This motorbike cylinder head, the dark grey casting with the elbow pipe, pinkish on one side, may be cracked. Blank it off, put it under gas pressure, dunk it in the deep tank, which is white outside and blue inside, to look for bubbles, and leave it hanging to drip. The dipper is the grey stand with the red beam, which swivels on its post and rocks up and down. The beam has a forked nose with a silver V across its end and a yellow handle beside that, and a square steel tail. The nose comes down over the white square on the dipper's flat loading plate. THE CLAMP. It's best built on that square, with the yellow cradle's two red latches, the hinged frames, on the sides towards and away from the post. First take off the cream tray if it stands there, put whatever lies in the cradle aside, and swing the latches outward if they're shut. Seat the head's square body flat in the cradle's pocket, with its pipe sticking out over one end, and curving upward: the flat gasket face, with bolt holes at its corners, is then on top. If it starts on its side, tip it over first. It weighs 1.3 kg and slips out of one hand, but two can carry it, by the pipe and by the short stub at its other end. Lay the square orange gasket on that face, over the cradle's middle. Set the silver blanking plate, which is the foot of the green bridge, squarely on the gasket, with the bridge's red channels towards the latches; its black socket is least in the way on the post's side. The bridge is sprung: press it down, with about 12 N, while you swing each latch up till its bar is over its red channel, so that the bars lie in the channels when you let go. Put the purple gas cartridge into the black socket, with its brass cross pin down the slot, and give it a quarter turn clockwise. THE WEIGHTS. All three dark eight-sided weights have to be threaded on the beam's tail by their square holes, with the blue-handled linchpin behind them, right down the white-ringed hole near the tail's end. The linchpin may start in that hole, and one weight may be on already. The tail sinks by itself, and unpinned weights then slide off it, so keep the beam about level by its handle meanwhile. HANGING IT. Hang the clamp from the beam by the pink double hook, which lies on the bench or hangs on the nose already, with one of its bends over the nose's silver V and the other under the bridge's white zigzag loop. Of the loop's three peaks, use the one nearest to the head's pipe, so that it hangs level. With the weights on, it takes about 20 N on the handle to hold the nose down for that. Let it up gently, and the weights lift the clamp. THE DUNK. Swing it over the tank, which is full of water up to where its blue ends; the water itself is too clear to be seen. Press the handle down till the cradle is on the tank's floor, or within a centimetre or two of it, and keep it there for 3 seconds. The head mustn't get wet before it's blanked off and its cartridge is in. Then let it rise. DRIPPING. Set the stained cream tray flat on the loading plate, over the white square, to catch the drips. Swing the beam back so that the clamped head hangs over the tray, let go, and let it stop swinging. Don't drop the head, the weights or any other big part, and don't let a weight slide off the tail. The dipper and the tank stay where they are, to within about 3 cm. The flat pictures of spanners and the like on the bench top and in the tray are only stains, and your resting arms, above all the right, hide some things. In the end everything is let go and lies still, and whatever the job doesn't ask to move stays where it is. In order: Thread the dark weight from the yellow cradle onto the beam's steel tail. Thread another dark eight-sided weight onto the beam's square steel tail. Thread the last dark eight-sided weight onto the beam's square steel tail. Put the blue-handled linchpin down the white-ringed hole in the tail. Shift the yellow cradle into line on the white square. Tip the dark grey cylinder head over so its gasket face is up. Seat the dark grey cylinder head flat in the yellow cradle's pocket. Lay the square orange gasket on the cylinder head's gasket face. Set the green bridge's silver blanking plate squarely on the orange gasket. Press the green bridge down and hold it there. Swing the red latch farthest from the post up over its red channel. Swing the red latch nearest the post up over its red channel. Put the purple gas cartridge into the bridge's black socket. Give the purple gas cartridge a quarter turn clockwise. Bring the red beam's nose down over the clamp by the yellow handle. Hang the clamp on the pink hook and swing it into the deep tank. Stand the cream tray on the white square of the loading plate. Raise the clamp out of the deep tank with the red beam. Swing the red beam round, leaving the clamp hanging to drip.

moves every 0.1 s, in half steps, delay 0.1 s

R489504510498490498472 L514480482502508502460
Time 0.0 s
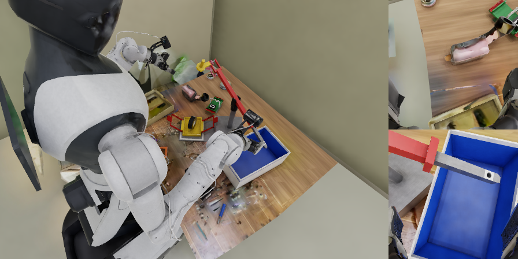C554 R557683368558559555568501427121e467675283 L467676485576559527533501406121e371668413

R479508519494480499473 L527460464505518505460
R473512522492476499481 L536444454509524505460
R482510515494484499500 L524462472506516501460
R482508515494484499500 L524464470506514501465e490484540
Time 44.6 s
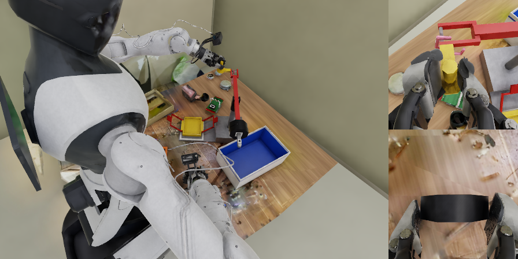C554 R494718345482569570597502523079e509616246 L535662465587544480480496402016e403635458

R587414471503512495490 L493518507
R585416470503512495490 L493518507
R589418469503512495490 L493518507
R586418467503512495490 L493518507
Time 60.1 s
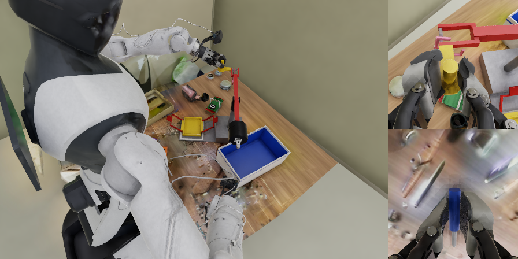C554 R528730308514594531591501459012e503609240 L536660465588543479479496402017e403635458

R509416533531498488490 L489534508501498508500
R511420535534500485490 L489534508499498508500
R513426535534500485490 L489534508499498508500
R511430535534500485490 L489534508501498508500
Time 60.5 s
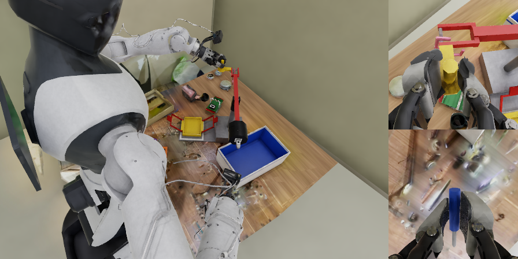C554 R530712316522582553592501460012e493600235 L536660465588543479479496402017e403635458

R509430533534500485490 L489532508501496508500
R507430533535500487490 L489532508501496508500
R509430533535500487490 L487534508501498508500
R511430533535500487490e492484499 L487534508499498508500
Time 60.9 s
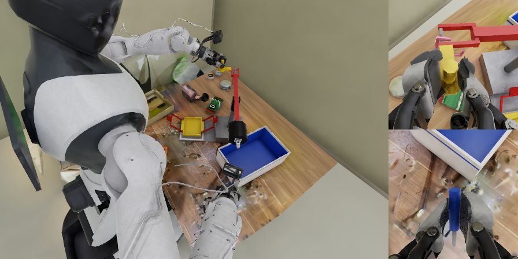C554 R532699322529566569592501461012e488596233 L536659465588543480479496402017e403635458

R509430533535498487490e498488500 L487534508499498508500
R507432531535498487490 L487536508499498508500
R508432531534500485490 L487536508501498508500
R509434533534500485490 L487536508501498508500
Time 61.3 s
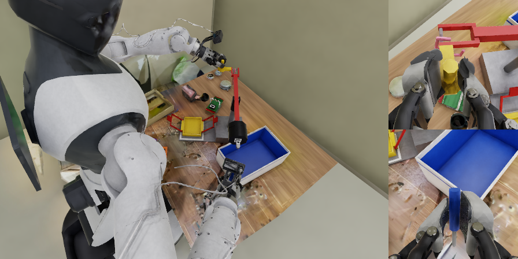C554 R534683330533543584592502462012e487595232 L536659465588542479479496402017e403635458

R509432533535500487490 L487536508499498508500
R511432533535498487490 L487536508499498508500
R513432533534498485490 L487536508499498508500
R511432535534500485490 L487536508501498508500
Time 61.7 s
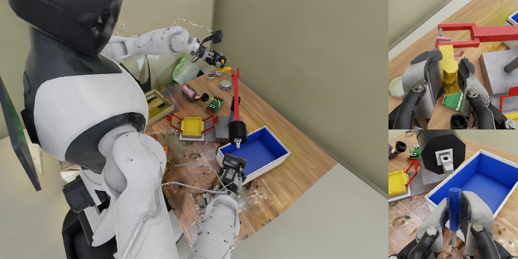C554 R536666338536514592593502464012e489598233 L536659465588542479479496402017e403635458

R509432535534500485490 L487536508501498508500
R509430535535498487490 L487536508501498508500
R511430533535498487490 L487536508499498508500
R513432535534500485490 L487536508499498508500
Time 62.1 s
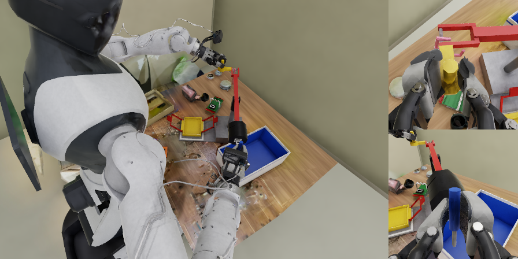C554 R538653344535490593594501465012e493602234 L536659465588542479479496402017e403635458

R511436537534500485490 L487536508499498508500
R507468531523498491490 L487536508499498508500
R503498522510498497490 L487536508501498508500
R504510514504500499490 L487536508501498508500
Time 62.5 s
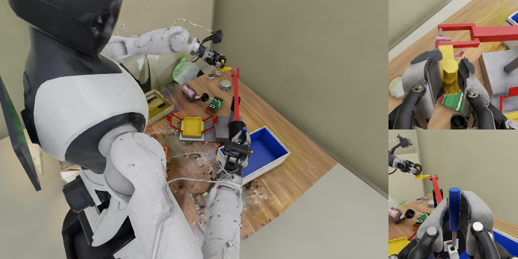C554 R539643351533469589594501466012e501608239 L536659465588542479479496402017e403635458

R504508512 L487536508499496510500
R504508512504502499490 L487536508499496510500
R503508510 L487536508501498508500
R501510510502500500490 L487536508501498508500
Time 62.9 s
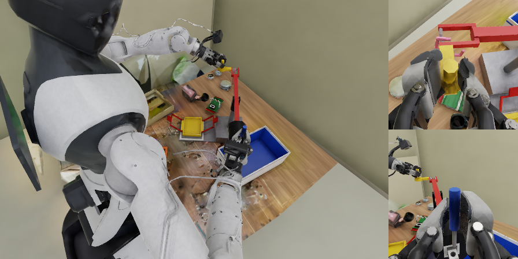C554 R540644354533467588594501465012e504610241 L536659465588542479479496402017e403635458

R501508504 L487536508501498508500
R502504500 L487536508499498508500
R502504498 L487536508499498508500
R502504498 L487536508499498510500
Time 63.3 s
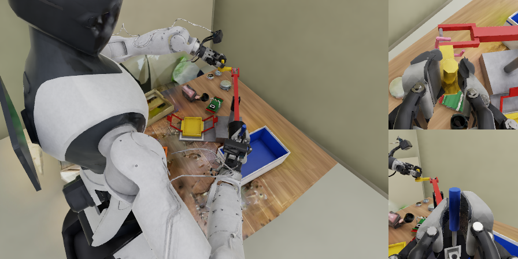C554 R540645355533466588594501466012e505611242 L536659465588542479479496402017e403635458

L487536508501498510500
L487536508501498508500
L487538508501498508500
L487538508501498508500
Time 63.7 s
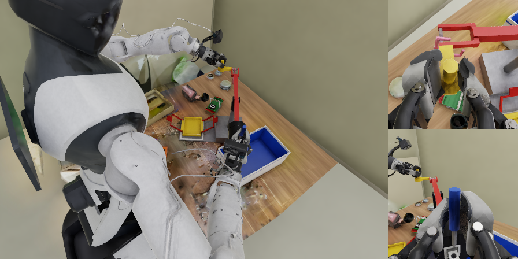C554 R540645354533466588594501465012e505611242 L536659465588542479479496402017e403635458

L487538508499496510500
L487538508499496510500
R498506500502500498490 L487538508499498510500
R496510499 L487538508501498508500
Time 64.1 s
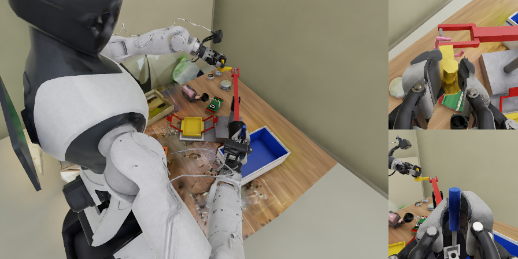C554 R540645354533466588594501465012e505611242 L536659465588542479479496402017e403635458

R496510501 L487538508501498508500
R498510498500500498490 L487538508501498508500
R496512499 L485538508501498510500
R496510499 L485538508499498510500
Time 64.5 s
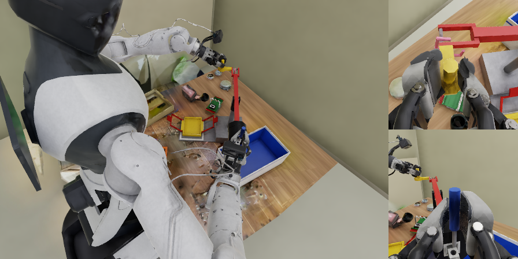C554 R540647354533465588594500465012e507613243 L536659465588542479479496402017e403635458

R498510500 L487538508499498510500
R500512500 L487538508501498510500
R500512500 L487538508501498510500
R500512500 L487538508501496510500
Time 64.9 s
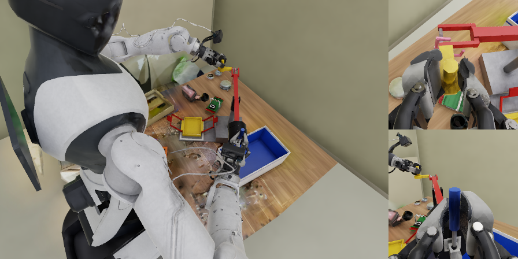C554 R539649354533465588594500465012e507613244 L536659465588542479479496402017e403635458

R500512502 L487538508501496508500
R500512502 L487538508501498508500
R500512500 L485538508499498510500
R500516500 L485538508499498510500
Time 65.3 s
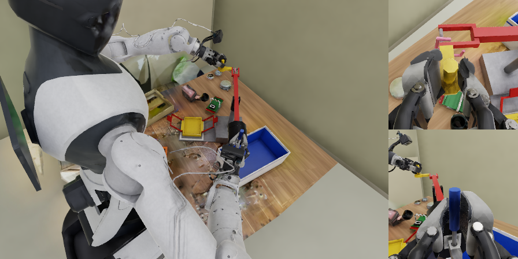C554 R539651354532465588594499465012e509615245 L536659465588542479479496402017e403635458

R500512500 L485538508499498510500
R500512502 L487538508501498510500
R500512502 L487538508501498510500
R500512500 L485538508501498510500
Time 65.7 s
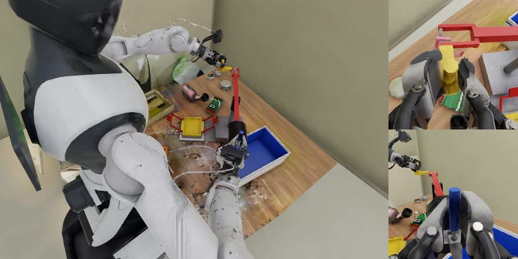C554 R539654354533465588594499465012e510616246 L536659465588542479479496402017e403635458

R500510500 L485538508501498510500
R500514500 L487538508501498510500
R500512500 L487538508501498510500
R500512500 L485538508501498510500
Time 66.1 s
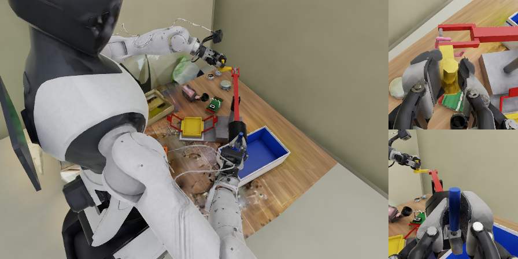C554 R539656354532465588594499465012e511617247 L536659465588542479479496402017e403635458

R500512500 L485538508501498510500
R500512502 L487538508501498510500
R500506502 L487538508501498510500
L485538508501498510500
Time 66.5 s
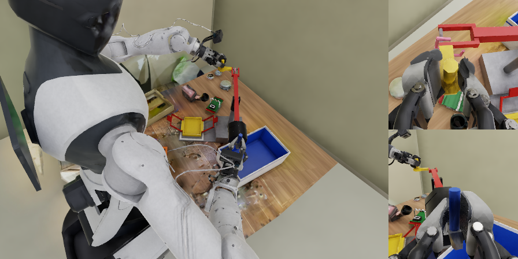C554 R539658354532465588594499465012e511618249 L536659465588542479479496402017e403635458

L485538508501498510500
L487538508501498510500
L487538508501498510500
L485540508501498510500
L485540508501498508500
L487540508499498508500
R500500500500500498516 L487540508499498510500
R500500500500500498516 L485540508499496510500
R500500500500500500513 L485540508501496510500
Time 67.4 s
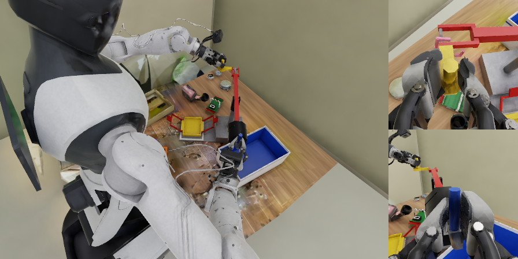C554 R539658354532465588594499465023e511618249 L536659465588542479479496402017e403635458

L487540508501498510500
L487540508499498510500
L485540508499498510500
L485540508501498510500
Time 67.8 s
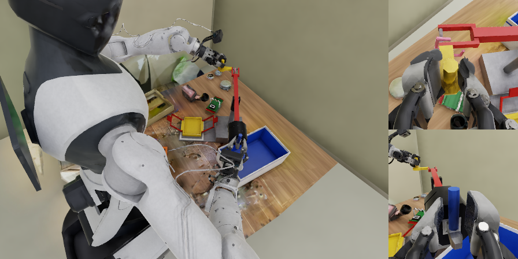C554 R539658354532465588594499465026e511618248 L536659465588542479479496402017e403635458

L487540508501498510500
L487538508501498510500
L485538508501498510500
L485540508501498510500
L487540508501498510500
L487540508501498510500
L485540508501498510500
L485538508501498510500
R492510473 L487538508501498510500
R482522446 L487540508501498510500
R485528452 L485540508501498510500
R477534465491504505500 L485540508501498510500
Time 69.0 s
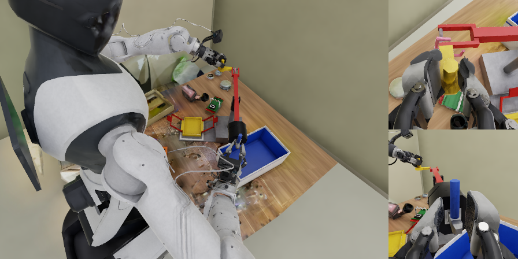C554 R537661347532465588594499465026e510617247 L536659465588542479479496402017e403635458

R463542469487506510500 L487540508501498510500
R456546500480508517500 L489532508503498510500
R458542534475508522500 L489524508507498509500
R471520535484506514500 L489524508507498509500
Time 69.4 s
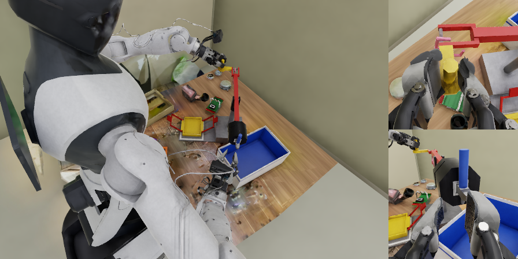C554 R530669347540480590592503460026e508616245 L536658465588542480479498402017e403635458

R473520536484506514500 L491518505509498509500
R468532547477508520500 L493510505513500508500
R469520539484506516500 L493512505511500507500
R469520539484506516500 L495506505513498506500
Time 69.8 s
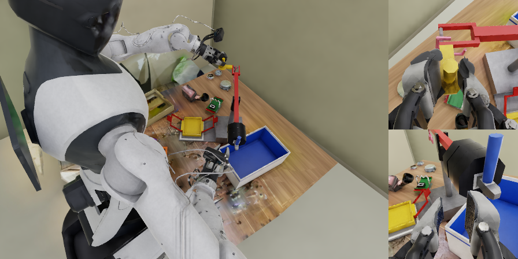C554 R524674355546495589589508455026e509618246 L537655464588544482478504403017e404633459

R466532547477508520500 L494496503519498505500
R467520541484504514500 L495500505515500506500
R470518543486506514500 L494492503517500506500
R471530549479512519500 L496482501523500505500
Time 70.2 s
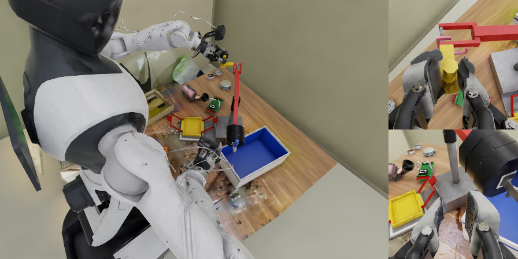C554 R520679361550512586585510449026e511621249 L537651463588545485477513404016e404632460

R472516542488506516500e510538525 L496488503519500503500
R474518544488508516500e509546533 L496488501516500502500
R478536546479516521500 L494484501521498503500
R470534561484514527500 L494482499521498503500
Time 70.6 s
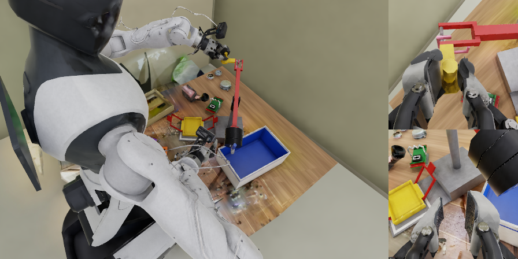C554 R515687370555532577578513438026e514630257 L538644460588546491476528407016e404629461

R483516539494506517500 L495496505512498502500
R496504515 L493510511505496503500e498506498
Re491508495 L492518515501496506500
Re491508493 L492522517499496506500
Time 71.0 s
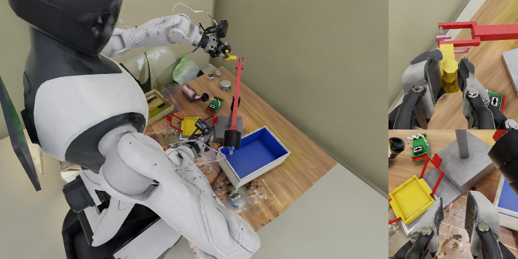C554 R513688375554538575575517436026e516636263 L538640459589545492475533409017e404628461

R502504498 L492522517501496506500
L492522517501494504500
L492522517501494504500
L492522517501496506500
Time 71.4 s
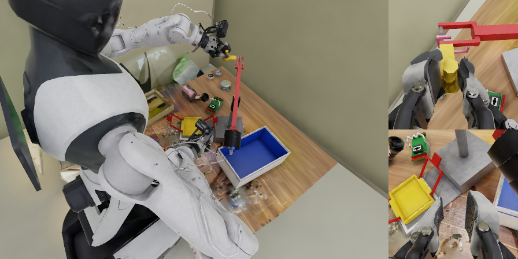C554 R513689375555538574575517436026e515637262 L538640459589545493475533409017e404629461

L492522517501496506500
L492522517501496506500
L492522517499496506500
R497508508499500504500 L492522517499496506500
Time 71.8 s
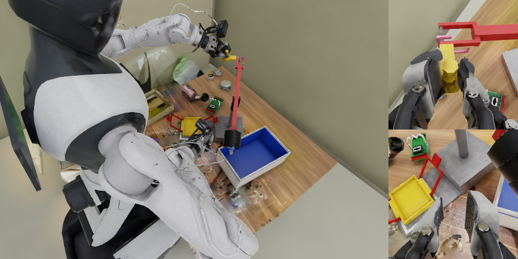C554 R513689375555538575575517436026e515638262 L538640459589545492475533409017e404629461

R497506508497502505500 L492522517501496506500
R497500507494506499500e396580448 L492522517501496506500
R492504511490510499500e334626443 L492522517501496506500
R496532513480526513500e291664479 L492522517501496506500
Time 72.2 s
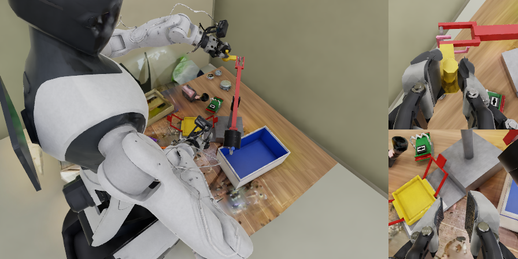C554 R511688379553539576577517438026e510643262 L538640459589545492475533409017e404629461

R506554515471540522500e268672533 L492522517501496506500
R519568520468550529500e269658583 L492522517501496506500
R521574523466556533500e285632624 L492522517501494506500
R518576528469558535500e311600650 L492522517501494506500
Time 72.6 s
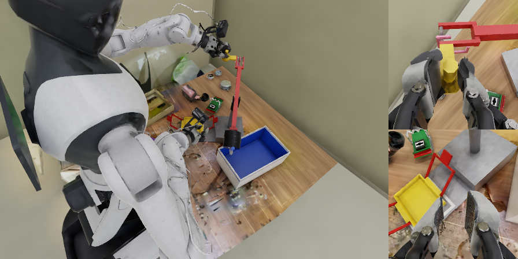C554 R509692387558549565568515428026e484665268 L538640459589545492475533409017e404629461

R507568537475554534500e348564663 L492522517501496506500
R499552547482544531500e385530656 L492522517501496506500
R501538550487536524500 L492522517501496506500
R509534547488534518500 L492522517501496506500
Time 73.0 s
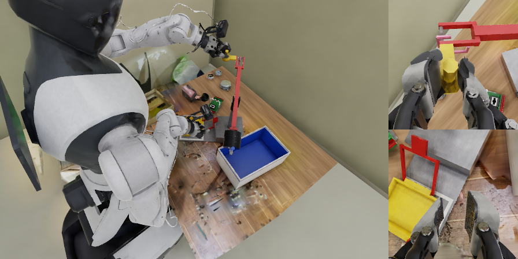C554 R511705394563572531534511407026e456677297 L538640459589545492475533409017e404629461

R505518532493520511500e467490578 L492522517501496506500e496502501
R498506512499506506500 L492522517501496506500
L492522517501496506500
L492522517501496506500
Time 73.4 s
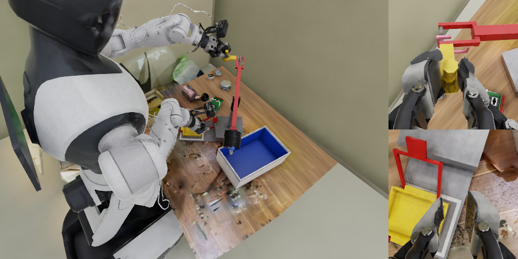C554 R512708398561575524525509404026e450676309 L538640459589545492475533409017e404629461

L492522517501496506500
L492522517501496506500
L492522517501496506500
L492522517501494506500
L492522517501494506500
L492522517501496506500
L492522517501496506500
L492522517501496506500
